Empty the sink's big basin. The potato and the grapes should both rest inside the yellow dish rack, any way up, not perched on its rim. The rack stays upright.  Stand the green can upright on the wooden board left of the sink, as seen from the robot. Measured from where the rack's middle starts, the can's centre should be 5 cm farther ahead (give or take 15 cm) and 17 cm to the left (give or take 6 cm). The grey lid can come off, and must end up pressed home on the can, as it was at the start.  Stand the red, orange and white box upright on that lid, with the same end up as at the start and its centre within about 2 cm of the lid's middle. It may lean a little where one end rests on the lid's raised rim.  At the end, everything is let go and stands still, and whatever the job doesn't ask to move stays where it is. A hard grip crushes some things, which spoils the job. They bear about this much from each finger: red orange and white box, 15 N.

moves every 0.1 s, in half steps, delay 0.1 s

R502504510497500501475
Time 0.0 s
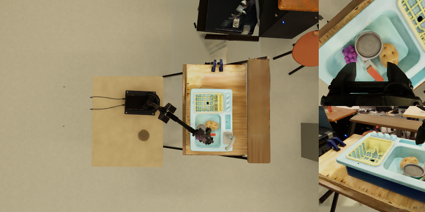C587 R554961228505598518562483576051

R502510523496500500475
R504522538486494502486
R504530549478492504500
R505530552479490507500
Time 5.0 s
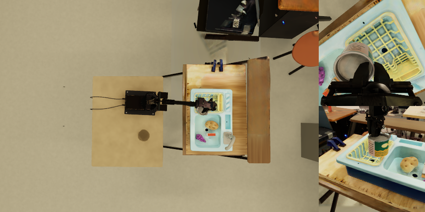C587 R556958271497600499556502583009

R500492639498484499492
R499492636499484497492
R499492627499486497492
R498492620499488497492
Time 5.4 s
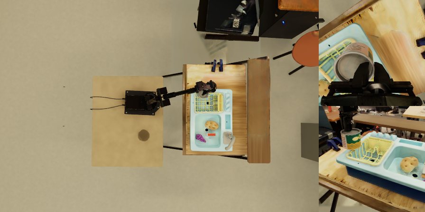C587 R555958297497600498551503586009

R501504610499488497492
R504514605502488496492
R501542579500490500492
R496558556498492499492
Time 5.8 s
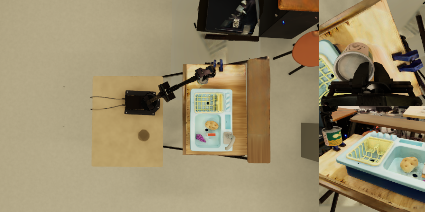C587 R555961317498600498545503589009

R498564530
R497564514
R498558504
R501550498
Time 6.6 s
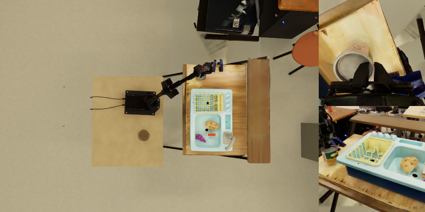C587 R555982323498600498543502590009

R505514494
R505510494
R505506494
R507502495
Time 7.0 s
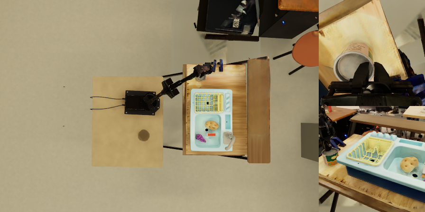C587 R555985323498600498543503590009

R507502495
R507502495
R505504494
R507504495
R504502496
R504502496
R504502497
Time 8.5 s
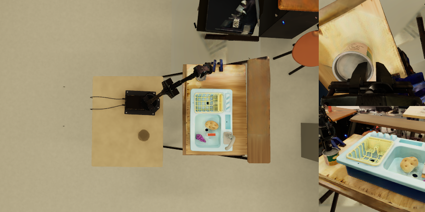C587 R555986323500600499543501590014

R497498496
R497498496
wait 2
R498482499500498500500
R501464498501496498500
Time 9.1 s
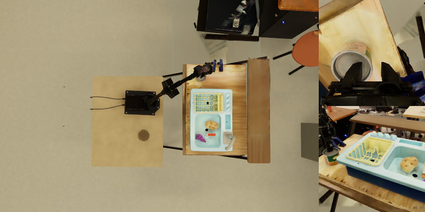C587 R556986323500600498544501590032

R505440489
R508420484504498496500
R509410455507496495500
R507416428509496496500
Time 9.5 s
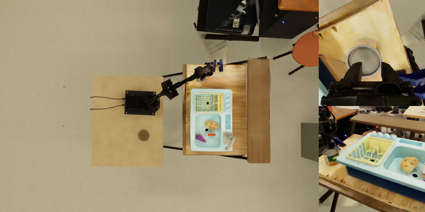C587 R555979318495600496541506591032

R513438399507492495500
R516458383507486495500
R514476377506484496500
R518482375505486494500
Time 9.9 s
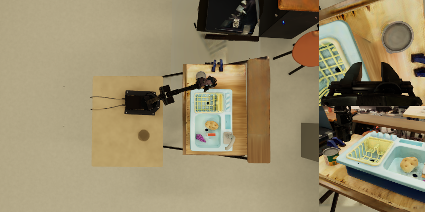C587 R558970298497600497530504595032

R517486377504486496500
R515488376505486498500
R516490374506486496500
R516490374504486496500
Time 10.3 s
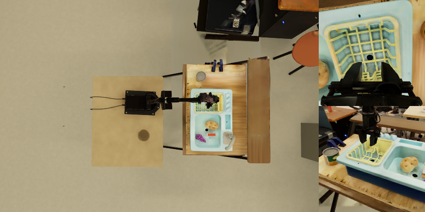C587 R560970272496600498514503599032

R518488379503488495500
R518490388503488495500
R517490399503488495500
R515492407503490495500
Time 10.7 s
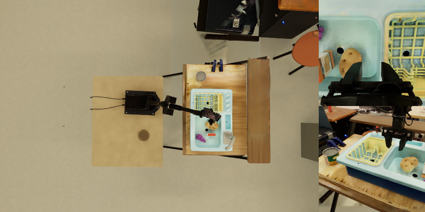C587 R562970249495600498501502600032

R515492420503494495500
R513494428
R513494442
R513496451
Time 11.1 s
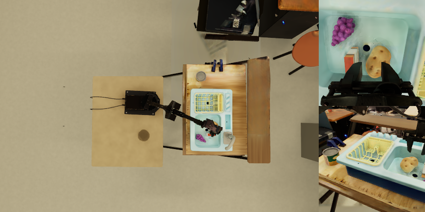C587 R564970232495600499497501600032

R513496462503500495500
R513496470503500495500
R513496482502498492500
R513498491500498491500
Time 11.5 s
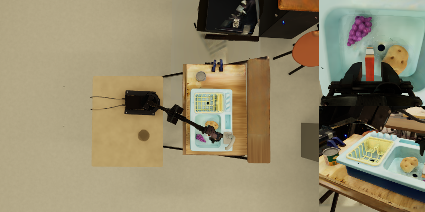C587 R565971224495600499498501600032

R514492498500498491500
R513486504500498491500
R513486506499498493500
R513484506499498493500
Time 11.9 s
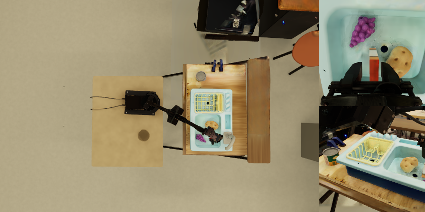C587 R564973223494600500498500600032

R513484506499498493500
R514484507500498491500
R509488509501498494500
R506492505
R504494504
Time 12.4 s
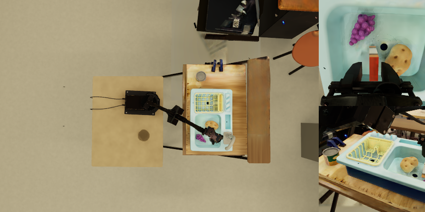C587 R565972223496600500498500600032

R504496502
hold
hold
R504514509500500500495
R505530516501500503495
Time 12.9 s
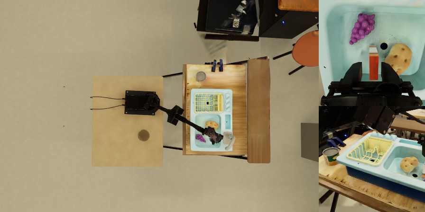C587 R566972222498600500498500600031

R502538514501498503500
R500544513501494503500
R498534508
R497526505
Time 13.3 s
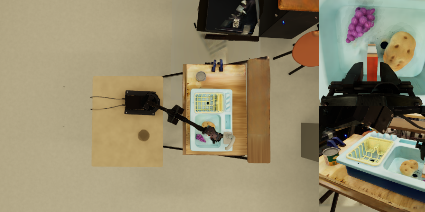C587 R567977223499600499497501600028

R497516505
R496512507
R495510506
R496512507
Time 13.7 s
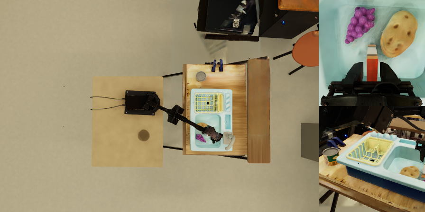C587 R567978224500600499497501600028

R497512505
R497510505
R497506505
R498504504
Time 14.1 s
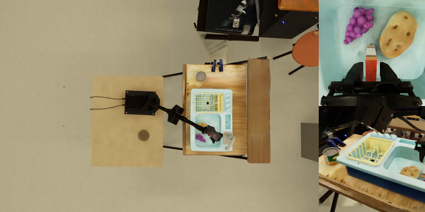C587 R567979224499600499496501600028

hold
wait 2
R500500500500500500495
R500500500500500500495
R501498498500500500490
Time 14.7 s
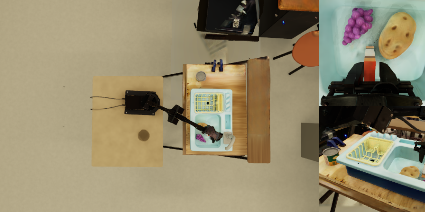C587 R567979224498600499496501600025

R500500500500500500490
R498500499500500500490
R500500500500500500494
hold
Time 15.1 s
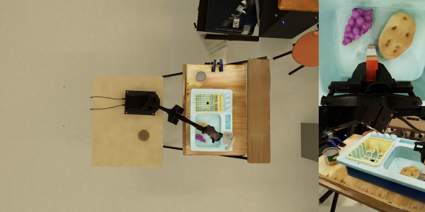C587 R567979224498600499496501600013

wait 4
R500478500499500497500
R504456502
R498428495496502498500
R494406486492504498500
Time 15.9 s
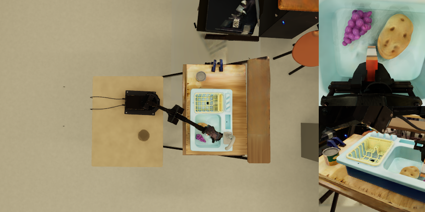C587 R566978225497600500496500600011

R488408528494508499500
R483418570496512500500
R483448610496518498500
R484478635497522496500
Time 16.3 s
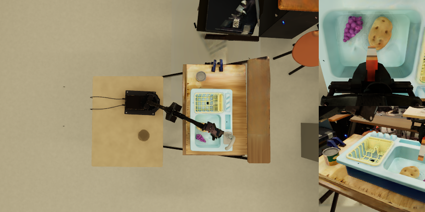C587 R565962229498600499503502600011

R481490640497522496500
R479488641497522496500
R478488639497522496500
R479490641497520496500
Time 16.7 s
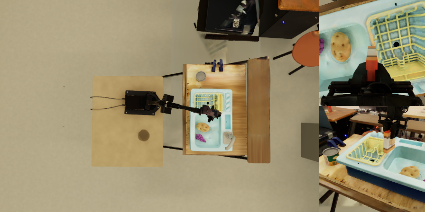C587 R561960259497600499528502596011

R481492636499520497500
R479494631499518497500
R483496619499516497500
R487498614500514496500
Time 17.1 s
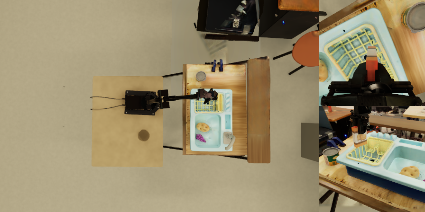C587 R557959285498600498547503588011

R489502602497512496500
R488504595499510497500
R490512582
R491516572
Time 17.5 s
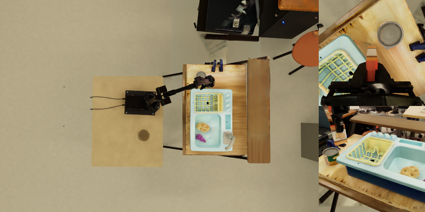C587 R554960304498600498557503582011

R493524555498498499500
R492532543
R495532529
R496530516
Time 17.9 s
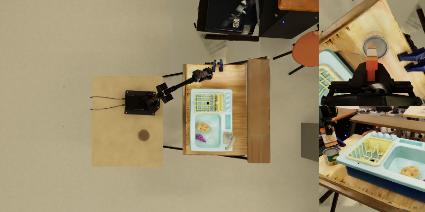C587 R552965314499600499556501583011

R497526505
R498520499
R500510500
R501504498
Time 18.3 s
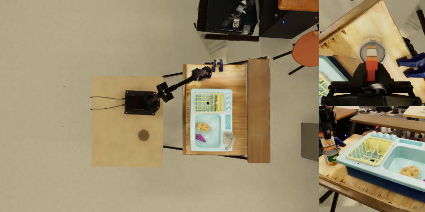C587 R552969316499600499556502583011

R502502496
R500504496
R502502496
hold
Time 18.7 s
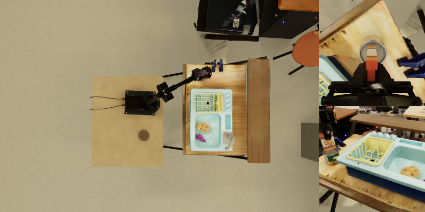C587 R552969316499600498556502583011

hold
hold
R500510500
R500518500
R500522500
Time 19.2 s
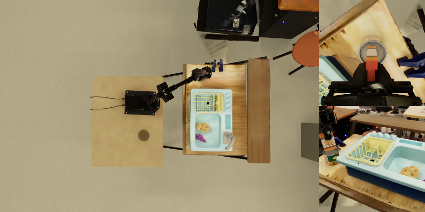C587 R552970316500600498556502583011

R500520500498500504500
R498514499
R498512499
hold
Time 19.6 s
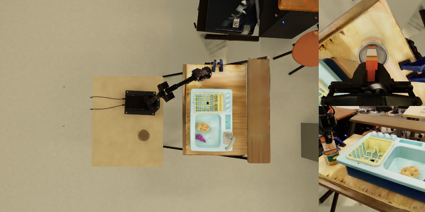C587 R552974316498600497556503583011

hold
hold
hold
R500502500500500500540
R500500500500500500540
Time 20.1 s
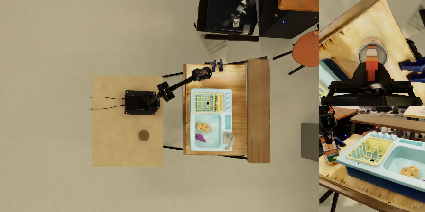C587 R552974316498600497556503583018

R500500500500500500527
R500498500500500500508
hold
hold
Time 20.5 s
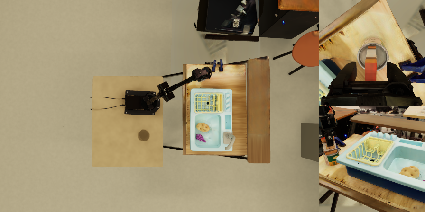C587 R552974316498600497556503583050

hold
R500480500
R504460502501500498500
R504434493
R507412486
R502428443504496497500
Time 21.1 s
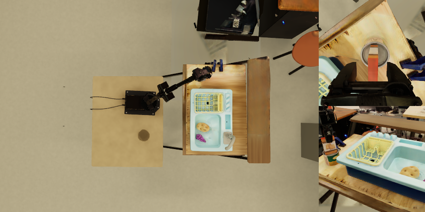C587 R551968315496600496556506583050

R496454404507496499500
R498474369505498498500
R503488356504498497500
R501490355504498497500
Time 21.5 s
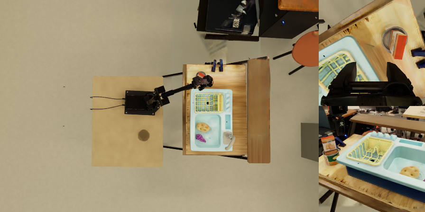C587 R551960298497600496548505588050

R501492355504496497500
R502492353504496497500
R506492353504498496500
R500496352504498497500
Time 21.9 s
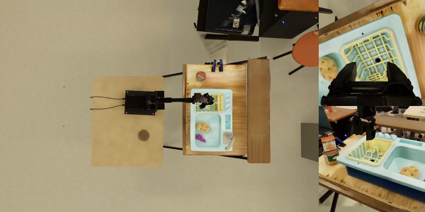C587 R551959274497600497539504592050

R496494352503498499500
R497496358503500499500
R496500364503498499500
R496514375504498497500
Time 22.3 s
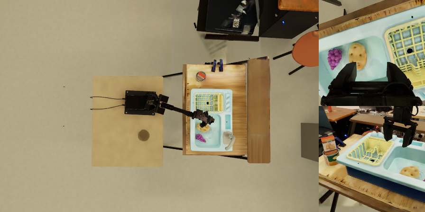C587 R551959245497600497530503595050

R497526385502498496500
R498540405
R501550422
R496558449504504500500
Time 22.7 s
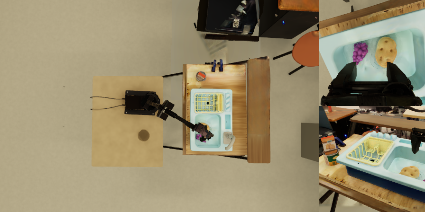C587 R551965225497600498527503596050

R494560468504504500500
R495550484
R495542493
R498530495
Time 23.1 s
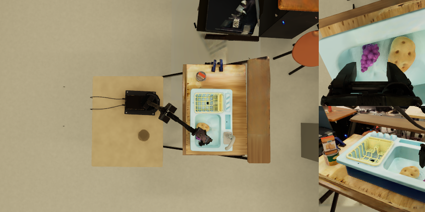C587 R551975220497600498528503596050

R499520497
R497510496
R496506498
hold
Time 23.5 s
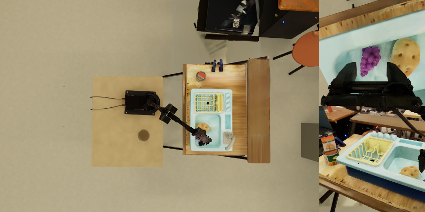C587 R551978219497600498528503596050

hold
hold
hold
hold
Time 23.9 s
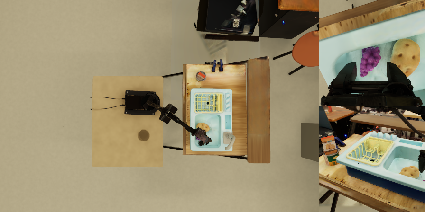C587 R551978219497600499528502596050

hold
hold
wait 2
R500508500
R499516497
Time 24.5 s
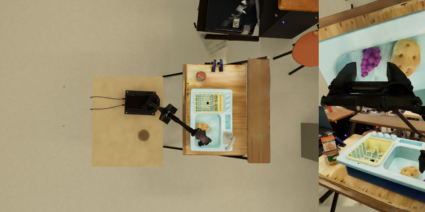C587 R551979219498600499528502596050

R496530498
R496538498
R496536498
R500530500
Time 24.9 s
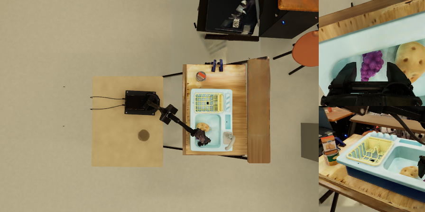C587 R550984219499600499528502596050

R500520500
R497514501
R500506500
hold
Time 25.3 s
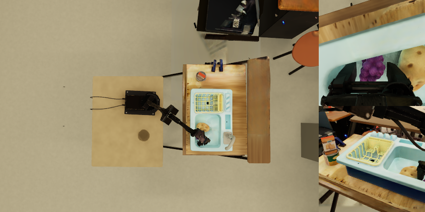C587 R550987218498600499528502596050

hold
hold
R500502500501502498460
R500500500500502500460
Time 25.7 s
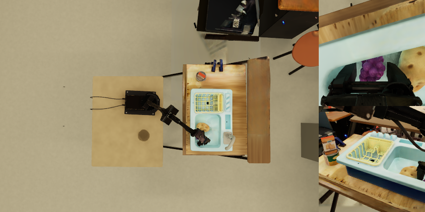C587 R550988219498600499528501596044

R500500500500500500463
R498500499500500500465
R500500500500500500466
R500500500500500500466
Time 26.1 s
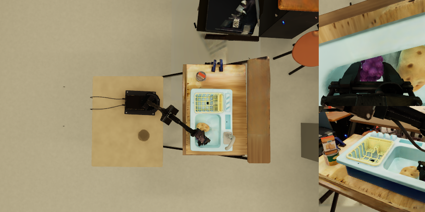C587 R550988219499600499529501596035

hold
R501480498498502499490
R504460497
R506438505496500500490
R510418512492496498490
R521404542484490496490
R528400565477488497490
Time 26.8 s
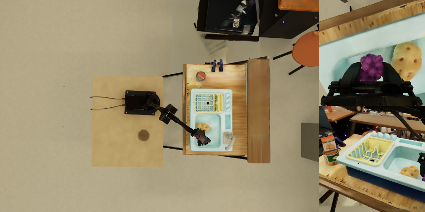C587 R549979220497600499530502595035

R535424600473480500490
R538452617472478502490
R538474622474478503490
R532490619476478504490
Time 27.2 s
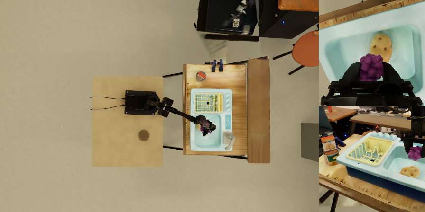C587 R555966235497598480524520595035

R532494610476478504490
R535492605478480504490
R532500597480482504490
R531510589480484504490
